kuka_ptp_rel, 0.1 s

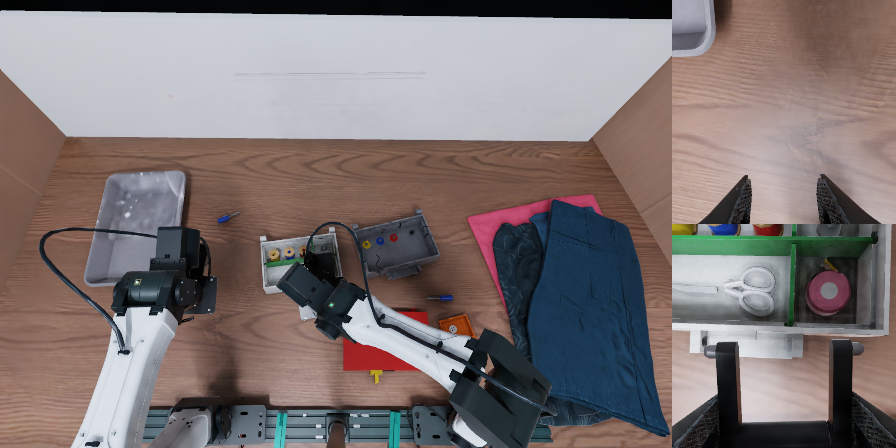R joints 56 101 66 -33 16 41, 264 45 94, 44 14 -89, 20 -98 -6, 55. L joints 0 68 56 -64 -12 2, 232 295 172, 24 23 -94, 5 -97 -22, 30. Camera 41 18 876, 45 -1 -89, 0 -100 1

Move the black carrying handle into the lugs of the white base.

R: PTP_REL {A1 0.50, A2 1.01, A3 0.30, A4 0.51, A5 0.24, A6 0.53}
R: GRIP(42.5)
L: GRIP(29.7)
